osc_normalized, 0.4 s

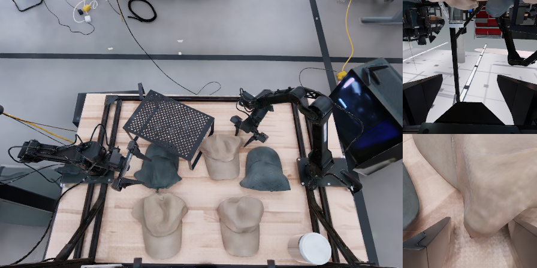R 139 -157 13, -58 44 -68, 64 77 -5, 49. L -55 223 190, -25 -97 0, 97 -25 0, 80. Camera -305 18 1029, 43 0 -90, 1 -100 0

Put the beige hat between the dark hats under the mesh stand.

[-0.037, 0.024, -0.010, 0.000, 0.000, 0.000, -0.26, 0.000, 0.000, 0.000, 0.000, 0.000, 0.000, -1.00]
